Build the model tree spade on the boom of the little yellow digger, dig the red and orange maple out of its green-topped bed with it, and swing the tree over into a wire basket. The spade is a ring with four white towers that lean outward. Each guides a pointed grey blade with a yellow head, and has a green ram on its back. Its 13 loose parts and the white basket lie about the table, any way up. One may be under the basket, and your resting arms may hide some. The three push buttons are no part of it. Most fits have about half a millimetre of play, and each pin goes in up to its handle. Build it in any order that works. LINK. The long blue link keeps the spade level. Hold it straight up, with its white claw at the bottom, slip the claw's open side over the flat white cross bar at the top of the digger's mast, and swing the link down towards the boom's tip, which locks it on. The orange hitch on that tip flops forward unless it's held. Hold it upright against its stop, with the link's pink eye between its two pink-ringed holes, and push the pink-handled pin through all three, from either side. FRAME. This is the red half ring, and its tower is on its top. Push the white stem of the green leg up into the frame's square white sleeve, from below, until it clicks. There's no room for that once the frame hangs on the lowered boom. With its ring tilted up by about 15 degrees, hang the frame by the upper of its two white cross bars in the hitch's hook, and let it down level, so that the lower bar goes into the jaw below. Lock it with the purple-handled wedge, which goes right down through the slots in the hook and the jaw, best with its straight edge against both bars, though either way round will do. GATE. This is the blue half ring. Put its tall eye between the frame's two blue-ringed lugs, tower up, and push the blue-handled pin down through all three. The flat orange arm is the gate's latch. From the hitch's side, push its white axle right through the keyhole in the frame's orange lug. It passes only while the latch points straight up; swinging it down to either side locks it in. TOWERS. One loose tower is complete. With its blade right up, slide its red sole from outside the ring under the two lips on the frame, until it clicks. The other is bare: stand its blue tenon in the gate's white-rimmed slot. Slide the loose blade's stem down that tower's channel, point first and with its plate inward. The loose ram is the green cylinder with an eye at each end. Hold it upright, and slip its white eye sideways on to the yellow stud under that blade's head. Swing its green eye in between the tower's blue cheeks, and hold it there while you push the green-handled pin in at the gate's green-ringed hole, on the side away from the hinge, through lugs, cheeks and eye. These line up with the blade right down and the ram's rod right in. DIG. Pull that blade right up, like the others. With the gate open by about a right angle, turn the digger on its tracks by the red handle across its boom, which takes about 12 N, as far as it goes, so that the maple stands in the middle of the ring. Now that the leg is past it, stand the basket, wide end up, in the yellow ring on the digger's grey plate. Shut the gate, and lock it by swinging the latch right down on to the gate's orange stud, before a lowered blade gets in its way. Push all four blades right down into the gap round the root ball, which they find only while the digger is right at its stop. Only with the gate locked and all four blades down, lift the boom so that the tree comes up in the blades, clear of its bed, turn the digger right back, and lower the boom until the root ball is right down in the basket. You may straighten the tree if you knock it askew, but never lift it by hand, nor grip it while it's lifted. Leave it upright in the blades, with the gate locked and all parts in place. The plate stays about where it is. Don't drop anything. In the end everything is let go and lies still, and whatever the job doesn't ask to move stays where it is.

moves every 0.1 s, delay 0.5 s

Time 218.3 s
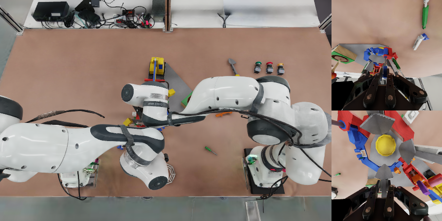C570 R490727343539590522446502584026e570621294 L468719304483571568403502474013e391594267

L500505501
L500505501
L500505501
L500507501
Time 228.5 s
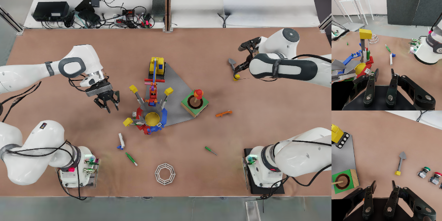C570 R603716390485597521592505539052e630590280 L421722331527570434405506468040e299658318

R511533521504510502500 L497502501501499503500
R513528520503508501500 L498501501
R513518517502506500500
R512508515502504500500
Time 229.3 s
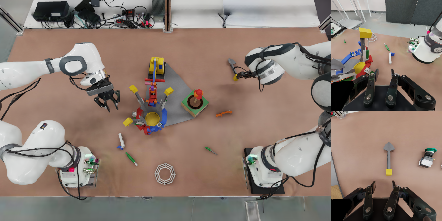C570 R616744394480594528598518511052e618598302 L420722332522573436405502469040e301654319

R507497507503502500500 L502500499
R505498505
R502500503
R500500501
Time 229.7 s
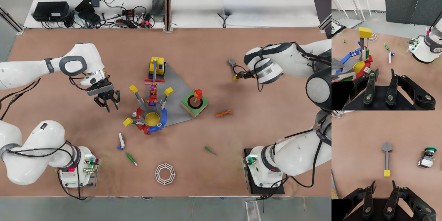C570 R616745395480594528598518510052e617599304 L420722332522573436405502469040e301653319

L501500498
L501500498
L501500498
L501500498
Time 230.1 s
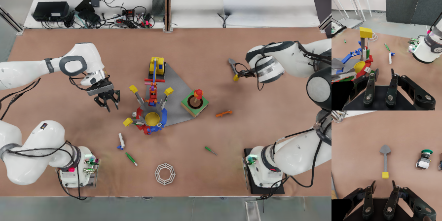C570 R618744397480593531598518509052e617599305 L421722332523573436405502469040e301653319

L501500498
hold
hold
hold
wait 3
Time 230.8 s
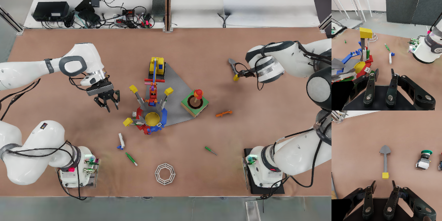C570 R618744397480593531598518509052e617599305 L421721331523573436405503469040e301654319

hold
L501503497499501500500e502497502
L505509487495504499500e509491508
L509518472489508498500e518481516
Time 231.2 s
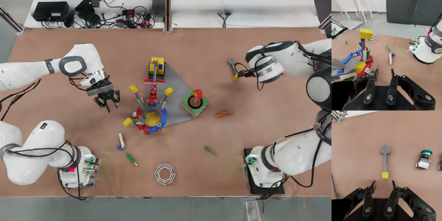C570 R618744397481593531598518509052e617599305 L421721331524572435405503469040e301655319

L512528459484512496500e531468526
L511538454481513496500e545453532
L505545457482511498500e558437534
L497549468486507500500e568425531
L488551484491503502500e574418524
L479551501498499503500e577416515
L474548517505497504500e576420506
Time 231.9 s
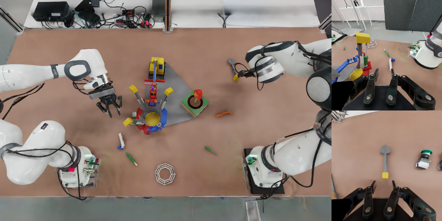C570 R618744397481593531598518509052e617599305 L425726319524558422404504474040e305653323

L472541528510496504500e570428498
L474530532512496504500e560439493
L479519528511498503500e547453492
L485509521509501502500e534467492
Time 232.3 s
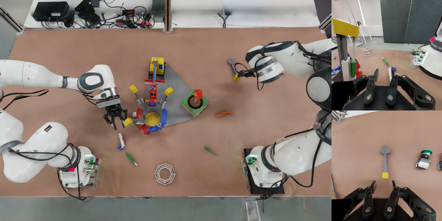C570 R618744397481593531598518509052e617599305 L427740307525540412403503474040e318642331

L491503513506502501500
L496500509505503500500
L497500507504503500500
L497500506503503499500
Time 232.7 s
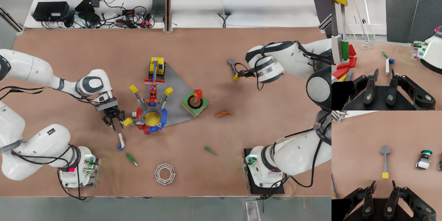C570 R618744397480593531598518509052e617599305 L421751313531545416406501466040e331628332

L497500506503503500500
L497499506503502500500
L497499506503502501500
L497499504
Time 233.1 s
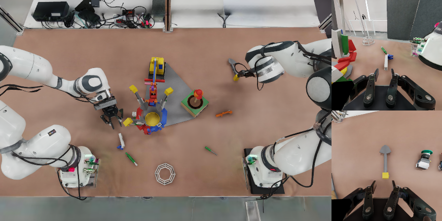C570 R618744397481593531598518509052e617599305 L419752315530548417406501466040e336624332

L498499502
hold
L500500498
L500500497
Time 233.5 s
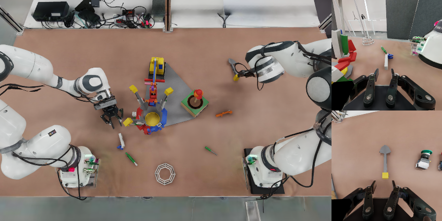C570 R618744397481593531598518509052e617599305 L419752316529549418405502468040e338623331

L501500497
L502500497
L502499497
L502499497
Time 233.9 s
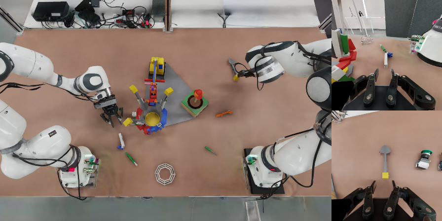C570 R618744397481593531598518508052e617599305 L419752317527551419405502469040e340620330

L502499497
L502499498
L502500499
hold
hold
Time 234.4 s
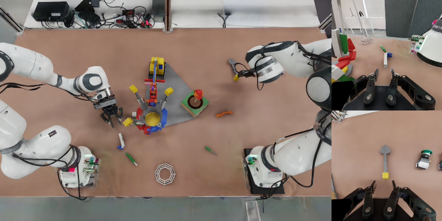C570 R618744397481593531598518508052e617599305 L418752317527551418405501469040e340621330

hold
L500499502
hold
hold
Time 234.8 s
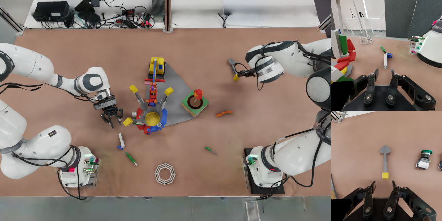C570 R618744397481593531598518508052e617599305 L419752316528550418405502469040e339621331

hold
hold
hold
hold
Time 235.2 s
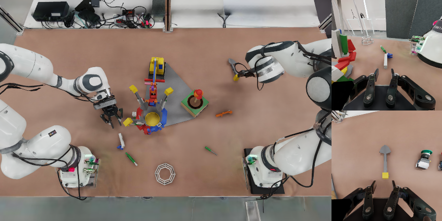C570 R618744397481593531598518508052e617599305 L419752316529549418405502468040e339622331

hold
hold
hold
hold
hold
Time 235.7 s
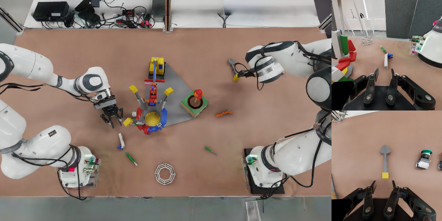C570 R618744397481593531598518508052e617599305 L419752317529550418405502468040e339621331

hold
R499507502 L501504494
R498514505 L503508488
R496522508499499500500 L506512481
R495526511 L509516475
R495523511 L509516478
R496522511 L508517479
R497518511 L507517482
R497515510 L505517484
R498512510 L504516485
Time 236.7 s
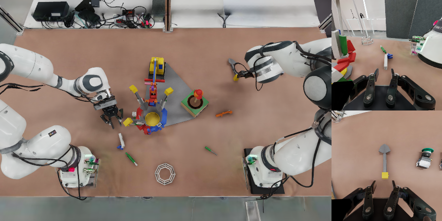C570 R617748397481593531598518507052e616601308 L420752314529549418405503469040e339622331

R499508508 L503514488
R499507508 L502514488
R499507507 L502514488
R498508507 L502514488
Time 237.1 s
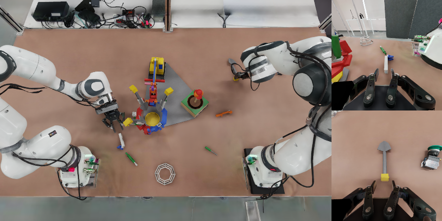C570 R616754399481594529598517507052e613605313 L422755309529549418405503469040e339623332

R499509507 L503514487
R500507506 L502513489
R500505506 L501512491
R501502505 L500511493
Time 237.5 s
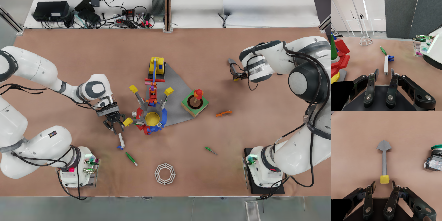C570 R616756400481594529598517507052e612607315 L423756307529549418405504469040e339624333

R500500505 L499510495
R500500504 L499508495
R501500504 L500505496
R501500503 L500503498
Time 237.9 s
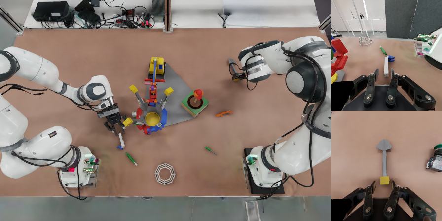C570 R615758401481594529598517508052e611608317 L423757305529549418405504468040e340625334

R502500502
hold
hold
hold
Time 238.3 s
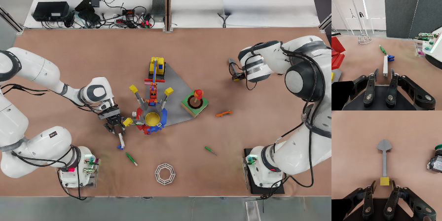C570 R615759401481594530598518508052e612609318 L423759304528550418405502468040e340626335

hold
hold
hold
hold
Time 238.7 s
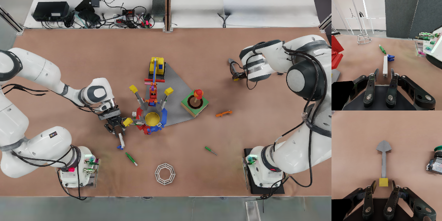C570 R616759402480593530598518509052e613609318 L423760304528550418405502469040e340626335

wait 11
R500500500500500500460 L499499500500500500461
R500500500500500500460 L499499500500500500461
R500500500500500500460 L499499500500500500463
R500500500500500500464 L499499500500500500479
R499500500500500500473 L499499500500500500487
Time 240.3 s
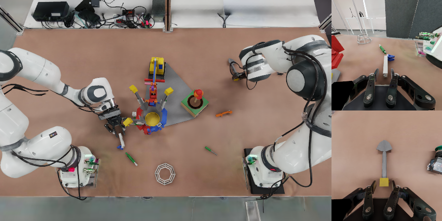C570 R615759402480593530598518509052e613609318 L423760304528550418405502468040e340626335

R499500500500500500473 L500499500500500500487
R499500500500500500473 L500499500500500499487
hold
hold
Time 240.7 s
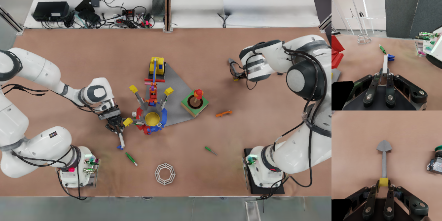C570 R615759402480593530598518509027e612609318 L423760304528550418405502468013e340626335

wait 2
R500491500 L500491499
R500483500 L500482499
R498470502499501501490 L498469501500500500490
R495458503498502501490 L495458503501499502490
R485451508495506502490 L487450512502495505490
R482458503494506503490 L488461510502494506490
R474459504490509503490 L481460516502492509490
R465462503486512503490 L480454524504488512490
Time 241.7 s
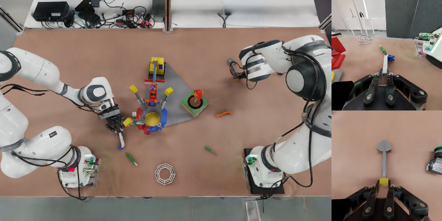C570 R616758403481594530598517509027e612608317 L424757305529550418405503469013e339624332

R469469501487511502490 L488462520503489510490
R458464507484515502490 L485455528505487513490
R448462505481519502490 L491459527506486514490
R461470502484515501490 L496459527506485516490
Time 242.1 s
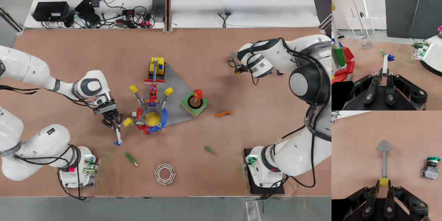C570 R612746409483595528599517502027e611605312 L420745309529553420406502467013e338614322

R455469503482517500490 L498457531507482519490e509477443
R475482500487512498490 L501466526506484516490e491490460
R466481499483515497490 L515454534509477517490
R455479498480519497490 L524443542512473519490
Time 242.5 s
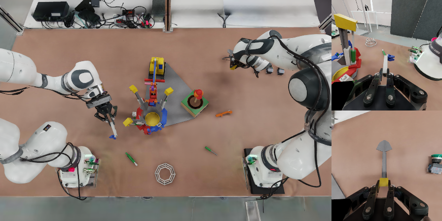C570 R600737412484597516597519484027e608603308 L416731317533559426410495456013e343601306

R441476495475523496490 L540434547516468522490
R433473495474524496490 L551428549520466523490
R430475494474525495490 L559433545521465525490
R430478492474525495490 L563440541521465526490
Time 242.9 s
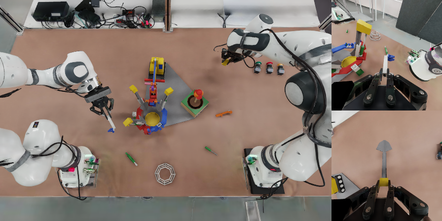C570 R585728413482598506593519468027e604604308 L414723323527571435420479443013e348594291

R429480489473526496490 L568450536521466527490
R429481487473526497490 L571457534521466528490
R430482484473527497490 L576465530520467529490e570493517
R432482482472528498490 L580470527520467530490e587497521
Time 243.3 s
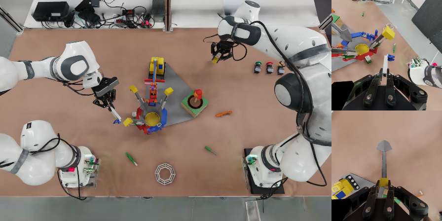C570 R563718410480597486582509444027e598609311 L424710332520587454450469419013e345593283

R434483478472528498490 L585476519519467530490
R435484475471528498490 L588479514520467531490
R438486469470529498490 L588487504520467531490
R439488464470529498490 L589493496520467531490
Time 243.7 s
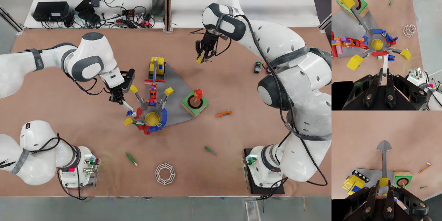C570 R538712405474591467565491425027e591618317 L441700336503597477489477403013e356592280

R448494457470528498490 L582505484520469529490e626554482
R456498452471527498490 L576513473519470526490e617565474
R473505453475524498490 L561517465516475520490
R486510453479521498490 L549517462514480514490
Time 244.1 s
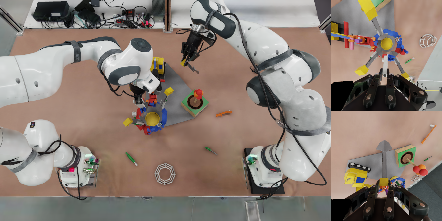C570 R514708396462580453542470414027e587625321 L461699333474596489526496404013e383594283

R499507458484517498490 L536512468510485507490
R507501464487513498490 L527505475507488502490
R511493475492509498490 L523497486504491497490e511512487
R511489484494506499490 L521492493502493495490e505506489
